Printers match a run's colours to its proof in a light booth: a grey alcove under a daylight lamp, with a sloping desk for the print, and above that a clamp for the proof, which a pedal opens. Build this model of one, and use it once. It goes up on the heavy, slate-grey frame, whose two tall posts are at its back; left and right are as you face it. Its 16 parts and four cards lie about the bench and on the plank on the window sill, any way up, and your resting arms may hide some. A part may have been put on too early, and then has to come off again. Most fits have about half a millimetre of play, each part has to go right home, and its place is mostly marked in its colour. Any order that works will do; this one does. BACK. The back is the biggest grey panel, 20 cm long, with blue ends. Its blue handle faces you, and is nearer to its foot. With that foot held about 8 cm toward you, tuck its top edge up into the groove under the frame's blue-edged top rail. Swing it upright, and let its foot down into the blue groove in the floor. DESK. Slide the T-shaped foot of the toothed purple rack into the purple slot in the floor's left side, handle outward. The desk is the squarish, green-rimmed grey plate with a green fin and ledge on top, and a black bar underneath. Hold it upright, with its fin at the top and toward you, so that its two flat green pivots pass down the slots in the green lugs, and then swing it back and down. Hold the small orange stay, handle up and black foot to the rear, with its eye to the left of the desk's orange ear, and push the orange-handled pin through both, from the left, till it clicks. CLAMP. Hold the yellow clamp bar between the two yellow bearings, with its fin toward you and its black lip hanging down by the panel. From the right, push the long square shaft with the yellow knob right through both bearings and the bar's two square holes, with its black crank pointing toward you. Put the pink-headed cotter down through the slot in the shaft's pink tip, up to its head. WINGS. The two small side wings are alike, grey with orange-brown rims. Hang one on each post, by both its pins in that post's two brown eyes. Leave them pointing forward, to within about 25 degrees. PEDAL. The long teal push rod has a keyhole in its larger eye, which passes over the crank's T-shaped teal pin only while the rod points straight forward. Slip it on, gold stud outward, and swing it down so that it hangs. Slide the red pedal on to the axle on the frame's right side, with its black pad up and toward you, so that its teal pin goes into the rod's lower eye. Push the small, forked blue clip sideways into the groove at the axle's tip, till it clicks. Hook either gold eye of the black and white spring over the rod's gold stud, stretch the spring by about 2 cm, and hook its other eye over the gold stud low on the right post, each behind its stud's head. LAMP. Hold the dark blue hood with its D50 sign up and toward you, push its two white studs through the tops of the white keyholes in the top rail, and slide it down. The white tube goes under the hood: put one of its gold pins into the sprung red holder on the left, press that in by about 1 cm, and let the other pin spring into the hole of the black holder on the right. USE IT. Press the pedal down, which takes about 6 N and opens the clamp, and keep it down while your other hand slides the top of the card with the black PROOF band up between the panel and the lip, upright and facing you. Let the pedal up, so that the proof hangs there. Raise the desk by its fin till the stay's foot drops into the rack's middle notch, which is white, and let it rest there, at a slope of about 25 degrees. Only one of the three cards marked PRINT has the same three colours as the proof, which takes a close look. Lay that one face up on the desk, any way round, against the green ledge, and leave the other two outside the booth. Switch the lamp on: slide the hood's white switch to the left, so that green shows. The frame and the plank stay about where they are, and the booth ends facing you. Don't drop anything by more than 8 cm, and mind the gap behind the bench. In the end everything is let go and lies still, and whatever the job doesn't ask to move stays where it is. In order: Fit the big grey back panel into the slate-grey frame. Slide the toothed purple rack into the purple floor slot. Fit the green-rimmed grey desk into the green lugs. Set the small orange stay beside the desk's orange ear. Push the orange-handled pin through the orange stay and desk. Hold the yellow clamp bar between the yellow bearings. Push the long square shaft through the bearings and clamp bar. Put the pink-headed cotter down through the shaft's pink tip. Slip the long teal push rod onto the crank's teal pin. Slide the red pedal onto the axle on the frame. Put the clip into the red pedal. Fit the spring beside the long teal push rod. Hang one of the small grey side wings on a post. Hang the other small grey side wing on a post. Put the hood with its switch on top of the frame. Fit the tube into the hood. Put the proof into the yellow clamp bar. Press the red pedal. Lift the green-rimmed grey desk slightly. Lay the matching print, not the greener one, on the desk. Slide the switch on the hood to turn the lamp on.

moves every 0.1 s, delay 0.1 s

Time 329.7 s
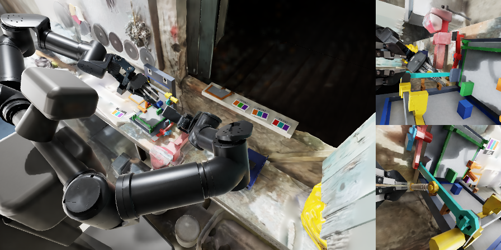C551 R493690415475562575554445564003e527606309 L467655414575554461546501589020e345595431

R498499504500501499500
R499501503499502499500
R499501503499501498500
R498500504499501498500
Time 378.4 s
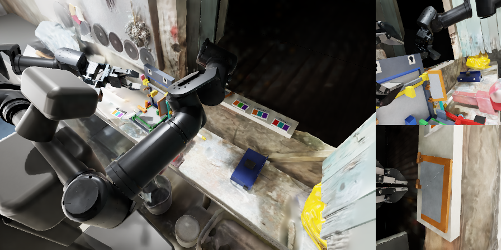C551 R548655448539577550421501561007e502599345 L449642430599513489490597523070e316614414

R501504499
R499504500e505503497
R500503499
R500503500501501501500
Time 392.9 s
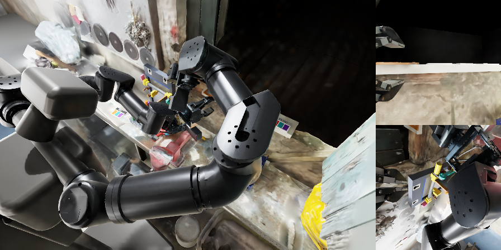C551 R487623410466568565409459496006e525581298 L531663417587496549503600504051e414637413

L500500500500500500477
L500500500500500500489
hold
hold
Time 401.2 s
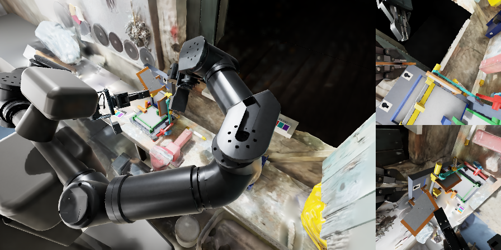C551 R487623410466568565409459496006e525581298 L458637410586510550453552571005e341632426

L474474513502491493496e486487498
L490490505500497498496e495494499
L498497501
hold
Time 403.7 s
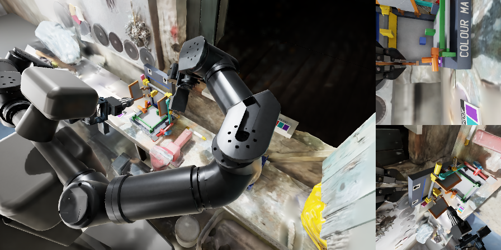C551 R487623410466568565409459496006e525581298 L433673433561535571424500565005e327620422

hold
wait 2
L502499501
L503498502
L504498503
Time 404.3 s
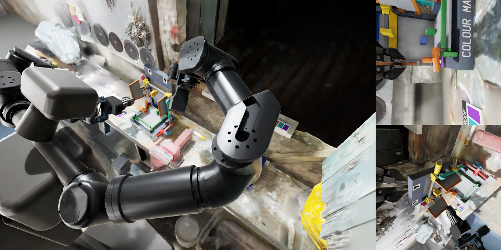C551 R487623410466568565409459496006e525581298 L434672433561535571424500565005e328620422

L502499502
L502499502
L502500502
L503500503
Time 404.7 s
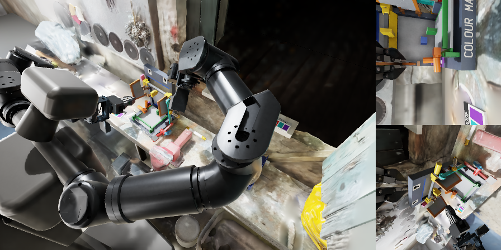C551 R487623410466568565409459496006e525581298 L434672434561535571424500565005e328620423

L503500503
L503499503
L503499503
L503499504
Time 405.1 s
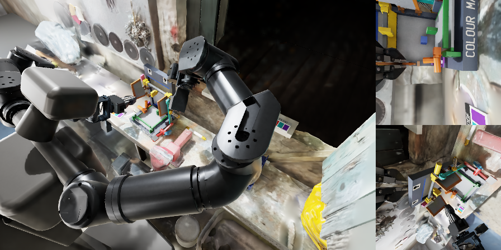C551 R487623410466568565409459496006e525581298 L435672435561535571424500565005e329620423

L503499504
L503499503
L503499503
L503500503
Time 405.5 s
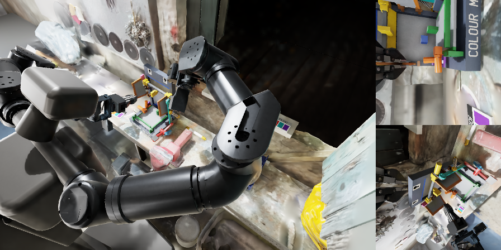C551 R487623410466568565409459496006e525581298 L436672436561535571424500565005e330620424

L503500503
L502500502
hold
hold
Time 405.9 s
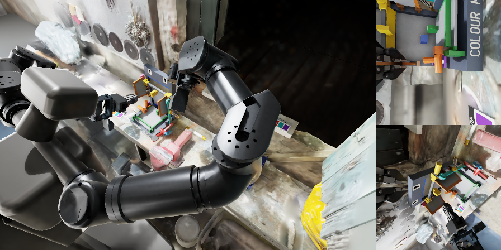C551 R487623410466568565409459496006e525581298 L437672437561535571424500565005e330620424

hold
L500500500501501499496
L500502500
L499503500
L499504499
L500504499
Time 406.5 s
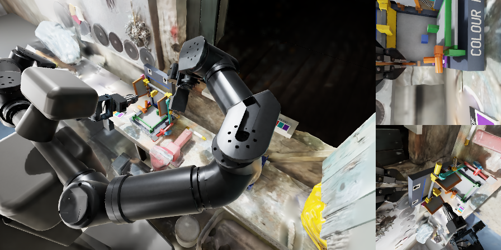C551 R487623410466568565409459496006e525581298 L437672437562533571425500566005e330621424

L500504499
L499504499
L499504499
L499504499
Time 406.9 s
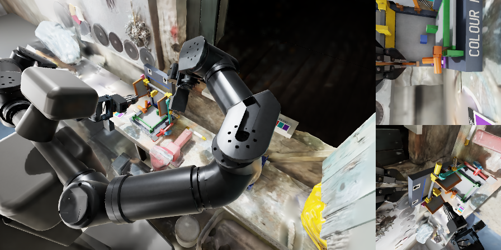C551 R487623410466568565409459496006e525581298 L437673437562533571425500566005e331621424

L499504499
L499505499
L499507499
L500500500
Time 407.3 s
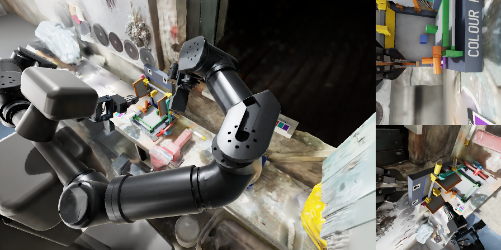C551 R487623410466568565409459496006e525581298 L438673437562533571425500566005e331621424

L500500500500500500496
hold
hold
hold
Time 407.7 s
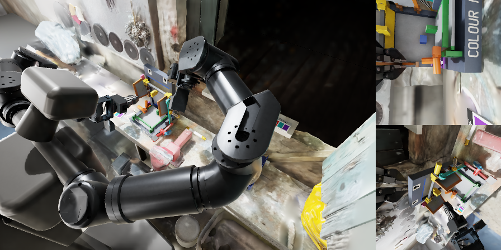C551 R487623410466568565409459496006e525581298 L438673437562533571425501566005e331621424

hold
L498499499
L497496499499500501496
L497496499
L500496500
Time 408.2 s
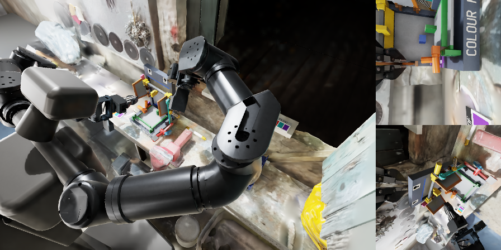C551 R487623410466568565409459496006e525581298 L437673437562534571425500566005e330621424

hold
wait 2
L501498499499500501496
L501498499498500502496
L501497500
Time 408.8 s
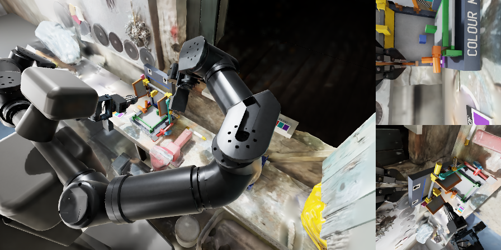C551 R487623410466568565409459496006e525581298 L437673437561536571425500566005e330620424

hold
L499501500
L499502500
L499503500
L500503499
L499504499
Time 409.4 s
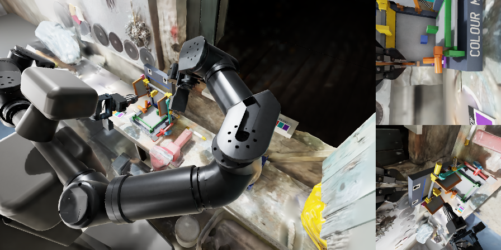C551 R487623410466568565409459496006e525581298 L437672437561536570425500566005e330620424

L499505499
L499505500
L500505500
L500505500
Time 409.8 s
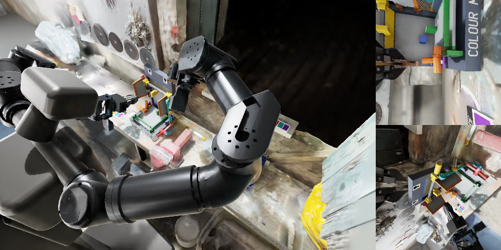C551 R487623410466568565409459496006e525581298 L437673437561536570425500566005e330620424

L499505499
L499506499
L499507499
L499508500
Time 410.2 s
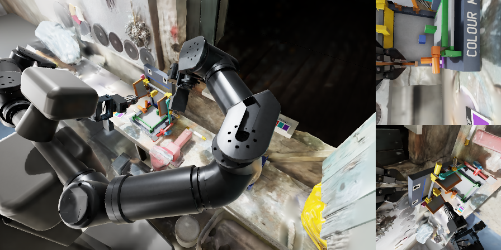C551 R487623410466568565409459496006e525581298 L437674437562535570425500566005e331621424

L500500500500500500496
L500500500
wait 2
L499499500
L498496501499500502496
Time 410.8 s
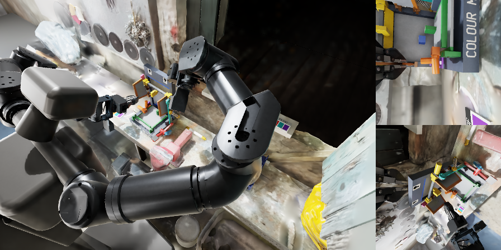C551 R487623410466568565409459496006e525581298 L437674437562535570425501566005e331621424

L499496501
L500497501
hold
hold
